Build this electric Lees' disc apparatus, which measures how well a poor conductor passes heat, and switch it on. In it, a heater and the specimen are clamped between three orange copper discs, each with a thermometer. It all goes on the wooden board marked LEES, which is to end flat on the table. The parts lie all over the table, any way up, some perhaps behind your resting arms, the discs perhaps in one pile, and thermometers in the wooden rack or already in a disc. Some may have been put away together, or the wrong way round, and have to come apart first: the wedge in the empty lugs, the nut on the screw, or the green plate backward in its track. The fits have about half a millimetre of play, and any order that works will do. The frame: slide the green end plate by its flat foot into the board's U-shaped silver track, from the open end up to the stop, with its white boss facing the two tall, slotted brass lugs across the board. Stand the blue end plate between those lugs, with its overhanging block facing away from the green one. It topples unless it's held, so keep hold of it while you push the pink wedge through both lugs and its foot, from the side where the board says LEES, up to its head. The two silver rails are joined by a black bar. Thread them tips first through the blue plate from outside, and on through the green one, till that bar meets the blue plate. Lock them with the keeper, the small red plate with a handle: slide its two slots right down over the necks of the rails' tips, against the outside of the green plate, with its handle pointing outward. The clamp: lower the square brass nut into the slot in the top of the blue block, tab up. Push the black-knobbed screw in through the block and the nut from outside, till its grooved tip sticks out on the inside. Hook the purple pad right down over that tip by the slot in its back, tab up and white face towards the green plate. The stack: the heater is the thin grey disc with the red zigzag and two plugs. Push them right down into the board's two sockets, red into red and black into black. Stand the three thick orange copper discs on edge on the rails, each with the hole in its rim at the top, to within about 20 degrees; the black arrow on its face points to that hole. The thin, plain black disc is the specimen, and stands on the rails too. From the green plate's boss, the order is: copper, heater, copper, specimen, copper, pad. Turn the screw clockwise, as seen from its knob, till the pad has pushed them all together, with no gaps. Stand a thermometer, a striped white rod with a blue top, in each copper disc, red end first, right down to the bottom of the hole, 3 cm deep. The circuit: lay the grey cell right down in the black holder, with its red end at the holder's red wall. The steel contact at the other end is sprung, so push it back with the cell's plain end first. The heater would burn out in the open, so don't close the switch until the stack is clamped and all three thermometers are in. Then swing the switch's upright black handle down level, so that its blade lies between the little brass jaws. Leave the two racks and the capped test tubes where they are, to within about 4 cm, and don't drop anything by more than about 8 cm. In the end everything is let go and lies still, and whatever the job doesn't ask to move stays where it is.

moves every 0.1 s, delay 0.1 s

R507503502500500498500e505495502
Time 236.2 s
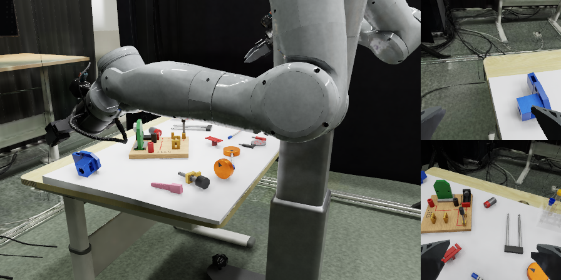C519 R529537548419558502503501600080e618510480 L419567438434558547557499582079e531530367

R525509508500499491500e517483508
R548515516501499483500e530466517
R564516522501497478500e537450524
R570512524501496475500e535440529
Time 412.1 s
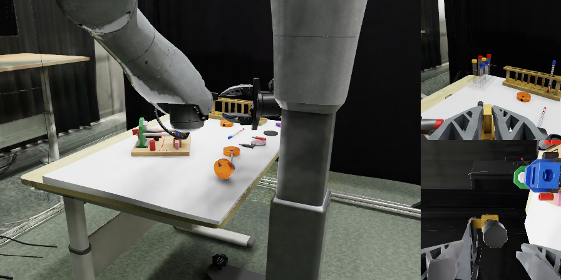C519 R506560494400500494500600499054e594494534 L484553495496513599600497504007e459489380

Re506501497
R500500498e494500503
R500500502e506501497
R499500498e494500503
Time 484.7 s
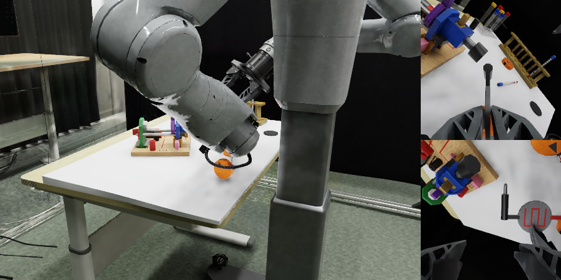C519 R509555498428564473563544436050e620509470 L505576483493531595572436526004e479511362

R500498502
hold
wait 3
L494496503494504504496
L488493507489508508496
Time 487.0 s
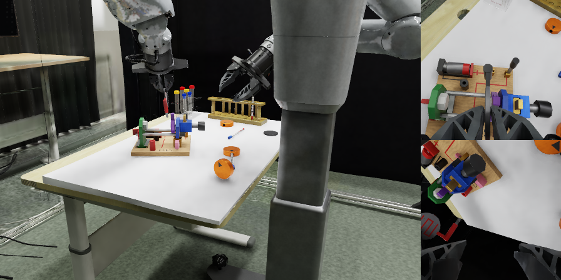C519 R509554499428564474562545436050e619509468 L463555508501584555600495506004e456476396

L481521506493504505496
L486519503497501503496
L491519503
L494520501
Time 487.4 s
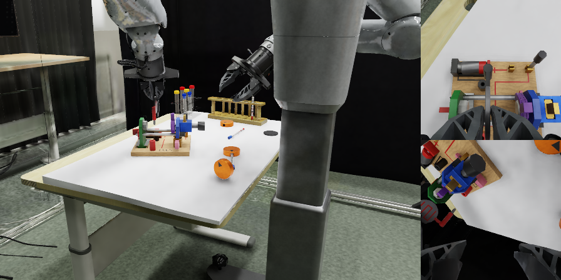C519 R509554499428564474562545436050e619509468 L457564511499586550600500502004e457476405

L495516501
L496512500
L498510500
L498509500
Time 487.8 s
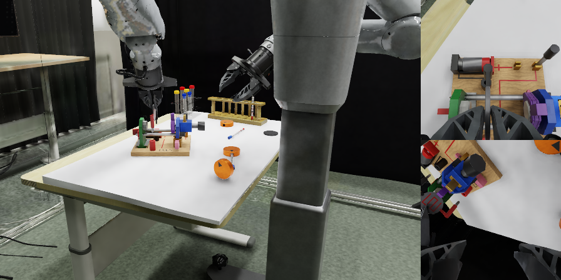C519 R509554499428564474562545436050e619509468 L456568511499587550600500503004e458478406

L498509500
L498509500
L498509500
L498506500
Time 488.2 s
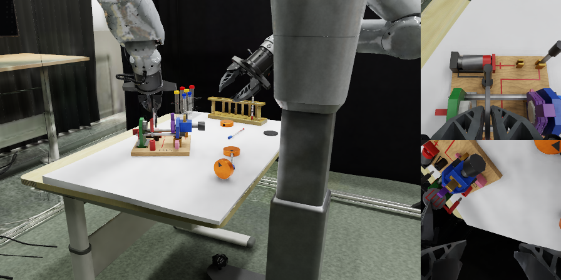C519 R509554499428564474562545436050e619509468 L456571511499587550600500502005e459480407

L499503499
hold
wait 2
L500503500
L501505500
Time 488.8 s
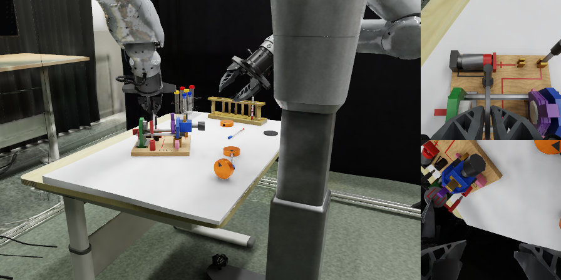C519 R509554499428564474562545436050e619509468 L456572511499587550600500503005e459480408

L500506500
L500505500
L499504500
L500504500
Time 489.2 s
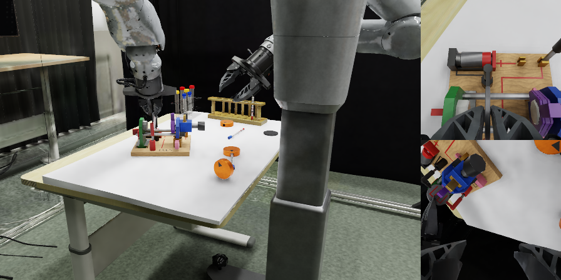C519 R509554499428564474562545436050e619509468 L456574511499587550600500503005e460481408

L499504500
L500504500
L500504500
L501504500
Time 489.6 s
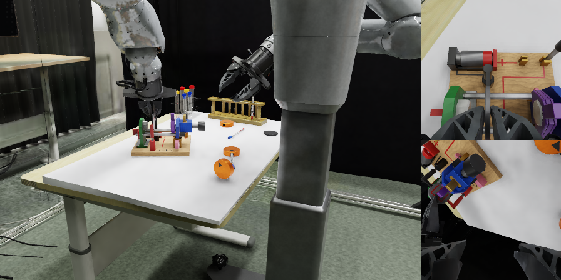C519 R509554499428564474562545436050e619509468 L456575511499587550600500503005e460482408

L501505500
L501506500
L501506500
L501505500
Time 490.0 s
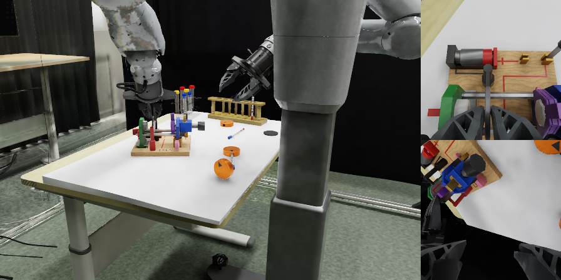C519 R509554499428564474562545436050e619509468 L456577511499587550600500503005e461483409

L501504500
L501504500
L501503500
L500500500
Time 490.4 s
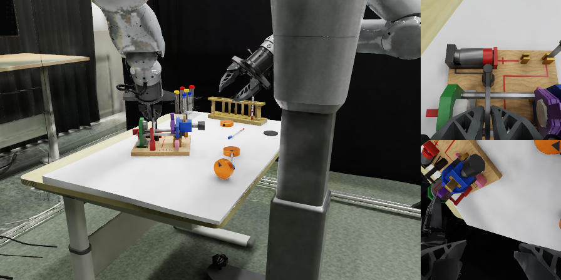C519 R509554499428564474562545436050e619509468 L456578512499586550600500503005e461483409

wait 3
L500500500500500500514
L500500500500500500508
L500497498500500500505
L500494496
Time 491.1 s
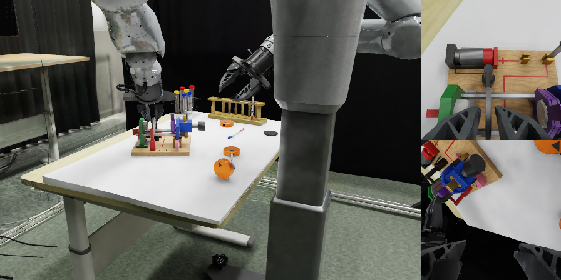C519 R509554499428564474562545436050e619509468 L456577511499586550600500502013e460482408

L499489493
L498485493
L499481491
L499479489
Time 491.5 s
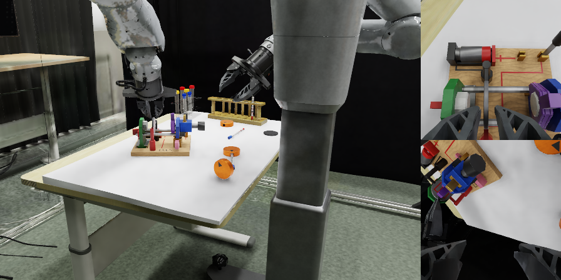C519 R509554499428564474562545436050e619509468 L456573508499587550600500502013e459480405

L499473493500500500537
L499468499500500500537
L499478502501500500525
L498491501501500501507
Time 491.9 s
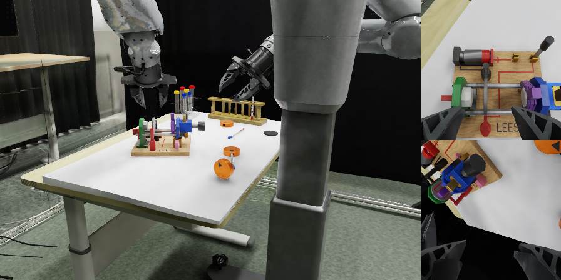C519 R509554499428564474562545436050e619509468 L456563507499586550600500502048e456476401

hold
hold
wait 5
L499500501501499499500e500501499
L500501502502499495500e500505497
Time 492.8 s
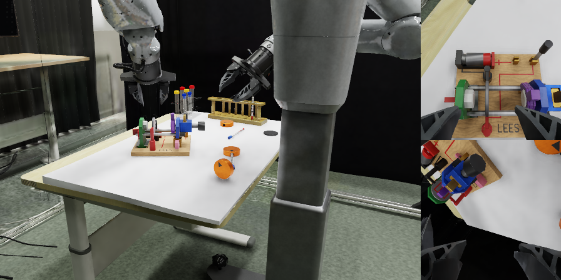C519 R509554499428564474562545436050e619509468 L456563507499586551600500503049e456476400

L501503502505498491500e501510493
L498504502508496488500e501515488
L496505500509496485500e503519485
L493505498511496483500e504521483
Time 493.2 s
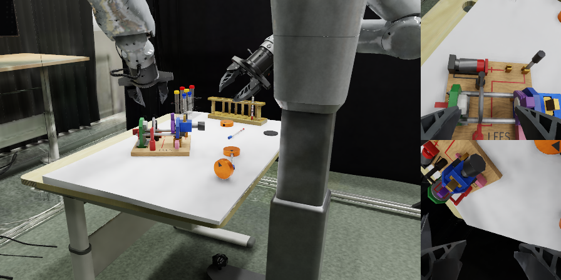C519 R509554499428564474562545436050e619509468 L456564508511580559598483504049e457481396

L489505495513495482500e505523480
L486506488514495483500e507525477
L483506480514495484500e509525474
L482507472514495485500e510524473
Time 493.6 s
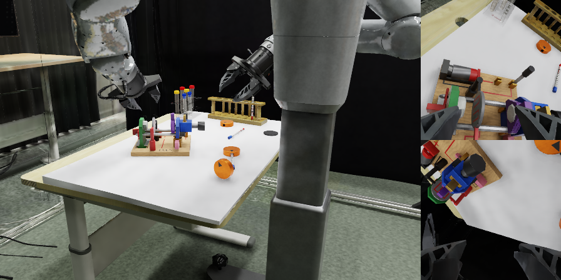C519 R509554499428564474562545436050e619509468 L452564504525562575591459503049e459489387

L480508464513496487500e512522473
L482510457512497489500e513521474
L484511453511497491500e513518474
L488513450510498493500e513516476
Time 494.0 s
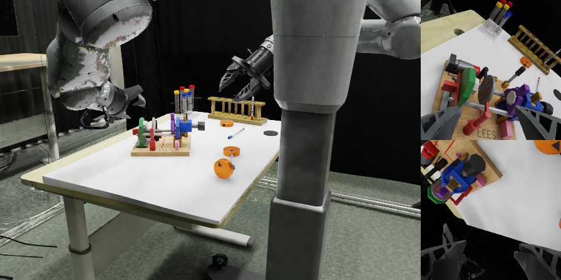C519 R509554499428564474562545436050e619509468 L446567488531542585584445496049e464497377

L492512450508499495500e513513478
L495511453506500496500e512510481
L498509459505500497500e510508484
L499507469503500498500e507505488
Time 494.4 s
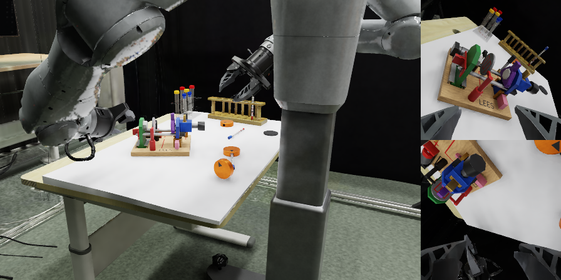C519 R509554499428564474562545436050e619509468 L444570470534531589580442490049e468501370

L500505481e505503493
L499502493e502502497
hold
hold
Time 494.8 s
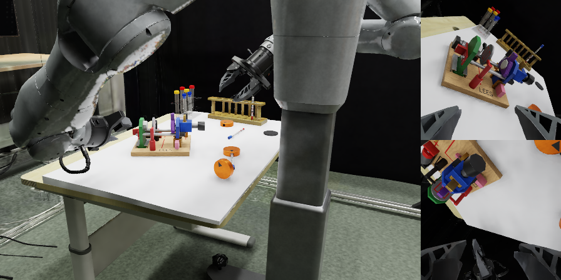C519 R509554499428564474562545436050e619509468 L444572465534530589580441490049e470503367

hold
hold
R500501498505493499500
R499502497510487499500
R498502496512484499500
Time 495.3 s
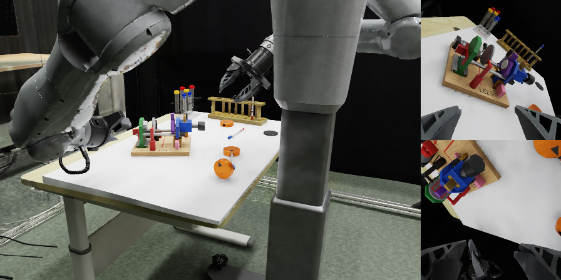C519 R510555498431567472568548445050e619510471 L444572465534530589580441489049e470503367

R498503494512484499500
R498503493511483500500
R498504492510483500500
R498506493510483500500
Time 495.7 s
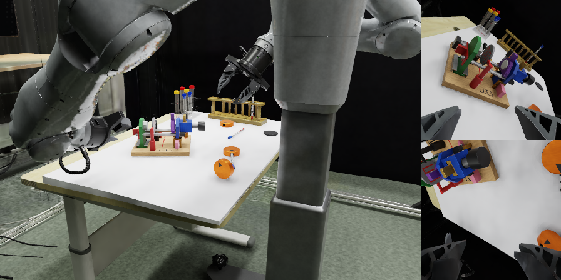C519 R509557496439572468579555474050e618510481 L444572465534530589580441489049e470503367

R498506492510483500500
R498506492510483500500
R498506492509482500500
R498507491508482501500
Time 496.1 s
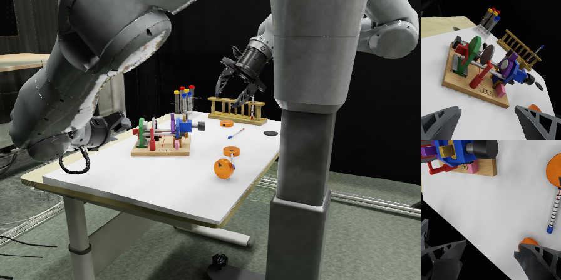C519 R509559493447577464582557498050e616511489 L444572465534530589580441489049e470503367

R497508491509482501500
R497508490508482501500
R497508489507482501500e490499525
R498509490507482501500e490498526
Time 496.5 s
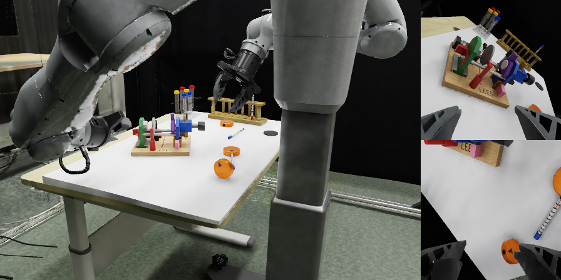C519 R508563489455580461579556526050e613511497 L444572465534530589580441489049e470503367

R498509489507481501500
R497509489506481501500
R497509489506481502500
R497509489506482502500
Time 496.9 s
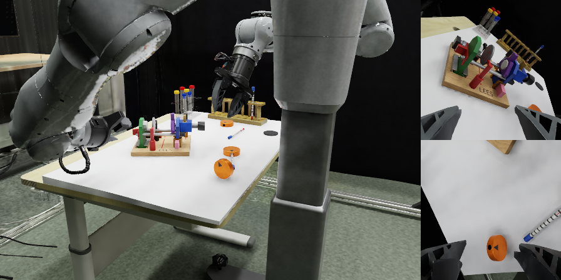C519 R507566485465584458567554551050e608511506 L444572465534530589580441489049e470503367

R497509488505482502500e483493530
R498505493503489501500e489488531
R500507495503488500500
R499509491503483501500
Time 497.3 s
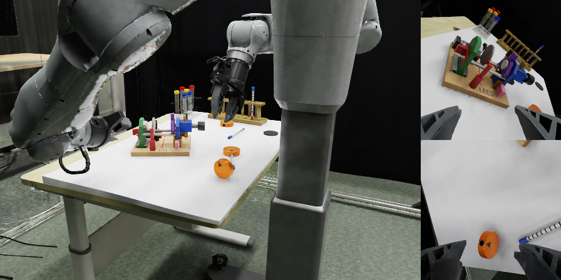C519 R507569481472585456554552566050e602509515 L444572465534530589580441489049e470503367

R498505493502489502500e486493519
R497505493502489502500e486491522
R500509492504483501500
R498505494502489501500
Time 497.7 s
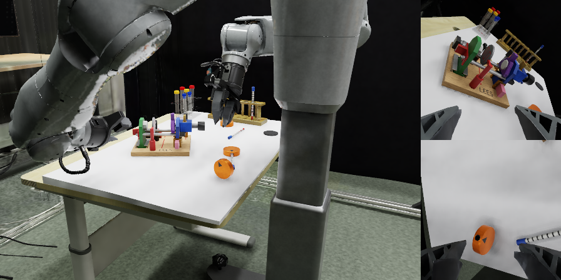C519 R507573478480586454538550578050e596508521 L444572465534530589580441489049e470503367

R497504494501489502500e485497512
R498508491502484502500e480496515
R499510491503480502500
R497508489502480503500
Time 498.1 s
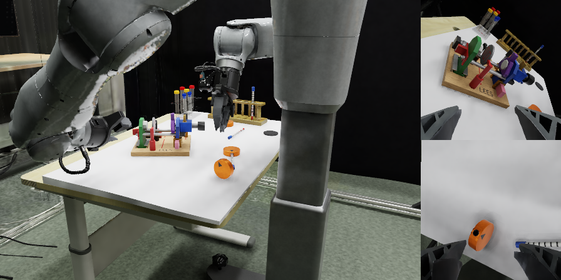C519 R506575474486587452520550584050e588507526 L444572465534530589580441489049e470503367

R498509492502481503500
R498508494502482503500
R499505498501488501500e474483518
R498504498501489501500e475485514
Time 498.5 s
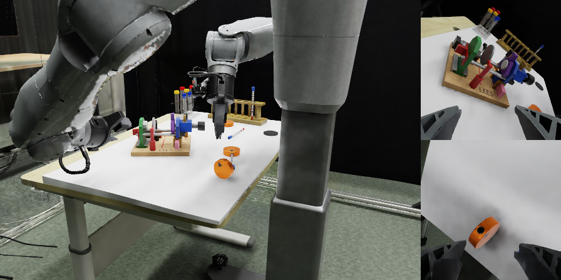C519 R505578470495587450498550587050e577502533 L444572465534530589580441489049e470503367

R498506497501486502500
R498505496500488502500
R498504496500489502500
R499504496500488502500
